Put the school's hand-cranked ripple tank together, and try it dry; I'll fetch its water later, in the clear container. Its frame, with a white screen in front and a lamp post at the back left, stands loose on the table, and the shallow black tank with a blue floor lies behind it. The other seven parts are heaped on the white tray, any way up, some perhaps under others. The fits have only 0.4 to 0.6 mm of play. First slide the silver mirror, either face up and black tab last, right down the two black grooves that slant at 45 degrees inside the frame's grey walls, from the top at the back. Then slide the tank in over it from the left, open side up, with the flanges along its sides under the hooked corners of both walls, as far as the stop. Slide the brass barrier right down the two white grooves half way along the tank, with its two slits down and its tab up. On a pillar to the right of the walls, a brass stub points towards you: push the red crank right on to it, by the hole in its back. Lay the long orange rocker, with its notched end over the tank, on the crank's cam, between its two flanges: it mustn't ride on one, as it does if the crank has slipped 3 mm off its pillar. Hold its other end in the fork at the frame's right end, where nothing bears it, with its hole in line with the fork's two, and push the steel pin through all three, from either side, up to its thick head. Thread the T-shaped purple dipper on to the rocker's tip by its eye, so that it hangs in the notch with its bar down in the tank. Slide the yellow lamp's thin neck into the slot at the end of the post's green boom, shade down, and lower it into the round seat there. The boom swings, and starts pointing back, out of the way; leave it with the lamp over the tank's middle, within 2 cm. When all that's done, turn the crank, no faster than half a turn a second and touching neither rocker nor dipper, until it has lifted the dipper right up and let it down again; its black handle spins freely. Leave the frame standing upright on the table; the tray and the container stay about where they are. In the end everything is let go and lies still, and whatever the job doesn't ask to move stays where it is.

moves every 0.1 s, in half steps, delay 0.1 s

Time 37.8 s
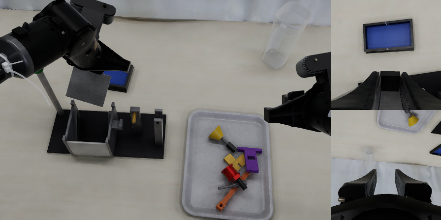C560 R556623329494575566401502489032 L462641364495589545596517477022

L504508522513490489490
L512490505509498491490
L512480501508500493490
L512478501508502495490
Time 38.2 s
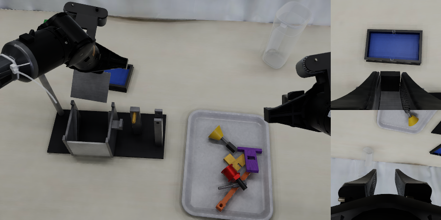C560 R556623329494575566401502489032 L460647368495587549598514485022

L512474501508502495490
L512474503508502495490
L514472501506502496490
L512472501506502496490
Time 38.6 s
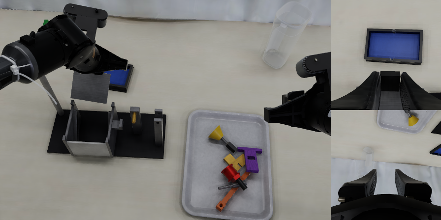C560 R556623329494575566401502489032 L460647368495587549598514485022

L512474501506502496490
L510478503506502496490
L506484504
L504492502
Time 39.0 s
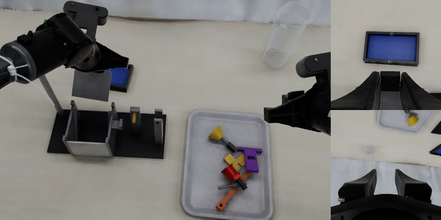C560 R556623329494575566401502489032 L461645368497586551598513485022

L502496502
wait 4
L502500498502500500490
L502498496506500502490
L503498492508500501490
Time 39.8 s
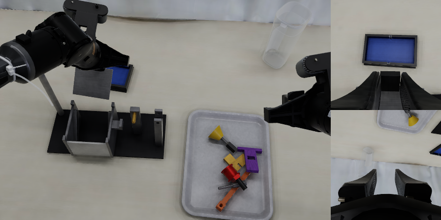C560 R556623329494575566401502489032 L462643368498585552598512485022

L501500490508500501490
L497506490
L495510490
L495514488
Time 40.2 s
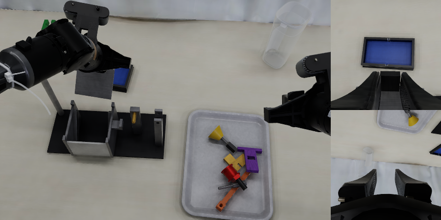C560 R556623329494575566401502489032 L463643367498583556598512485022

L495516488
L497516488
L499514490
L501514490
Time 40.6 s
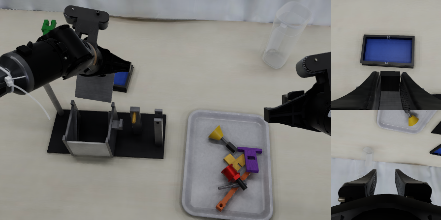C560 R556623329494575566401502489032 L463644366498583556598512485022

L503512492
L499512490
L495514488
L493516487
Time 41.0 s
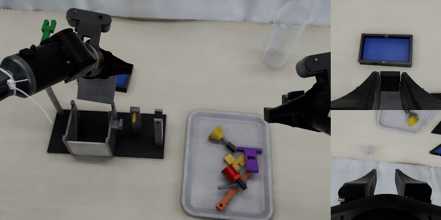C560 R556623329494575566401502489032 L464644365499583556598512485022

L491520485
L491520487
L491520489
L493520488496500504490
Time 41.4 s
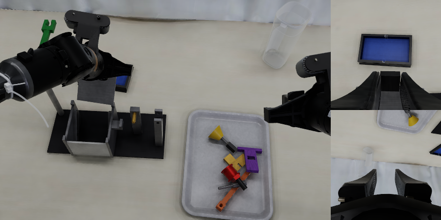C560 R556623329494575566401502489032 L464644365500582558598511485022

L493520488496500504490
L493518490494500504490
L493518490494500504490
L493518492494500504490
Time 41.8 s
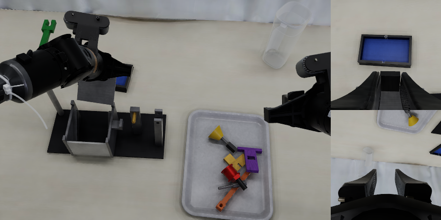C560 R556623329494575566401502489032 L464644364500581559598511485022

L493516492494500504490
L493516492494500504490
L495514492496500504490
L496512494
L496512494
L496512494
L496512494
L496512494
L496512494
L496512494
L496512494
L496512494
L496512494
L494508500
L490504505494498504490
L491500509494498504490
L489494515
L487490519
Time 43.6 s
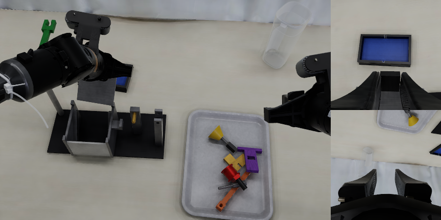C560 R556623329494575566401502489032 L464644364500582558598511484022

L488486521
L488480523
L488476527
L488476525
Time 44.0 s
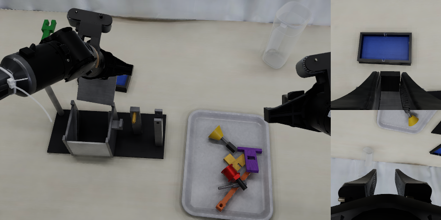C560 R556623329494575566401502489032 L464645365499584555598512483022

L490476523506498500490
L492474521508498497490
L494476521508498497490
L494474521508496495490
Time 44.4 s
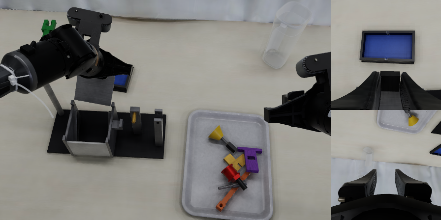C560 R556623329494575566401502489032 L463646365497585553598514483022

L500468522510496495490
L502468520510498495490
L503472516508498495490
L501482510506500496490
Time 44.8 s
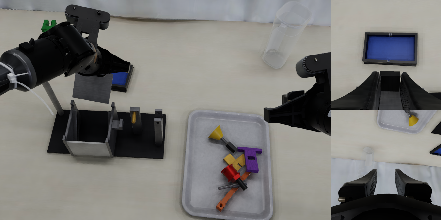C560 R556623329494575566401502489032 L462645366496584554598514484022

L500486506
L502490504
L504492502
L504494502
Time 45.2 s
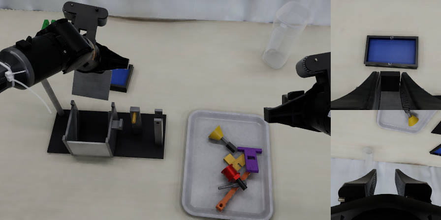C560 R556623329494575566401502489032 L462643368497584555598514485022

L504496502
hold
hold
hold
